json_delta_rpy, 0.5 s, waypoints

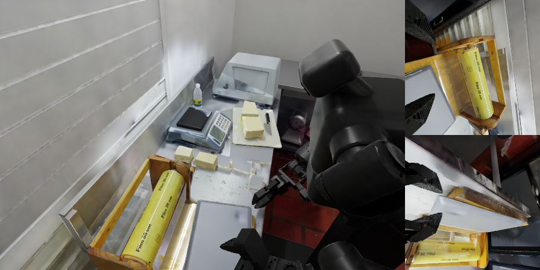R 172 -33 57, 61 64 -47, 32 33 88, 43. L 269 343 259, 79 -19 -59, -25 -97 -2, 95. Camera 199 601 888, 26 -75 -61, -94 -33 1

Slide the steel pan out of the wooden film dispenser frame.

{"right": {"position": {"x": 18.9, "y": 18.2, "z": -13.5}, "rotation": {"roll": 0.0, "pitch": 0.0, "yaw": 0.1}, "grip": 0.00}}
